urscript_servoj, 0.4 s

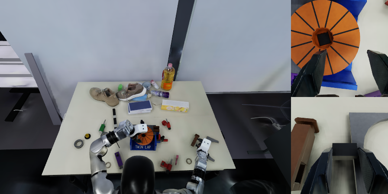R joints -28 -44 -11 30 40 33 -5, 366 -410 18, 78 -36 -52, -41 -91 3, 32. L joints -95 41 -59 10 -37 62 -61, 326 16 135, 9 -48 -87, -98 -19 0, 54. Camera -84 -17 987, 66 2 -75, 7 -100 3
servoj([-0.4900, -0.7754, -0.1992, 0.5315, 0.7051, 0.5744, -0.0852]) # right
rq_move(161) # right
servoj([-1.6587, 0.7231, -1.0324, 0.1748, -0.6376, 1.0899, -1.0584]) # left
rq_move(93) # left

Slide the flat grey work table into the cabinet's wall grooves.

servoj([-0.4854, -0.8356, -0.2564, 0.3885, 0.7861, 0.7274, -0.1532]) # right
rq_move(255) # right
rq_move(96) # left
